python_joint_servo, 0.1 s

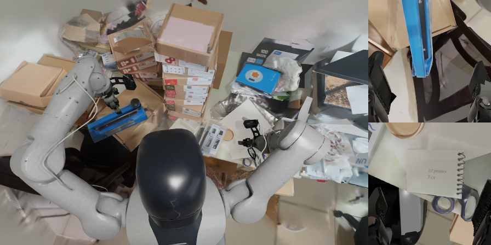R joints -115 61 56 -123 45 -15 -10, 299 -410 142, 34 15 -93, 7 -99 -13, 99. L joints 114 64 -122 -79 -45 -47 -76, 453 236 444, 2 -3 -100, -94 -35 -1, 85. Camera 24 -40 1273, 35 -2 -94, -9 -100 -1
right.servo_j([-2.006, 1.056, 0.972, -2.144, 0.782, -0.258, -0.170])
right.gripper.move(0.099)
left.servo_j([1.991, 1.120, -2.126, -1.378, -0.792, -0.829, -1.320])
left.gripper.move(0.085)

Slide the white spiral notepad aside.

right.servo_j([-2.006, 1.044, 0.949, -2.113, 0.750, -0.296, -0.162])
right.gripper.move(0.100)
